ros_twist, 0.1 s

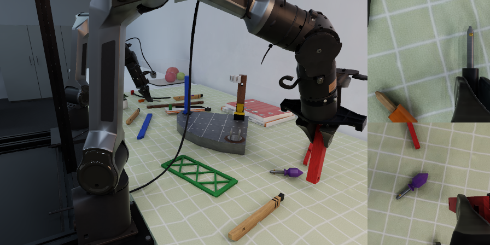R 408 -396 138, 49 11 -87, 22 -98 0, 20. L 334 458 31, 38 -12 -92, -26 -97 2, 13. Camera -46 -676 337, 42 84 -34, 89 -45 0

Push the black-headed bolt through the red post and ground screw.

right_twist: {linear: {x: 0.036, y: 0.138, z: 0.026}, angular: {x: 0.01, y: 0.02, z: 0.33}}
right_gripper: {position: 0.000}
left_twist: {linear: {x: 0.095, y: -0.099, z: 0.056}, angular: {x: -0.18, y: -0.18, z: 0.08}}
left_gripper: {position: 0.000}
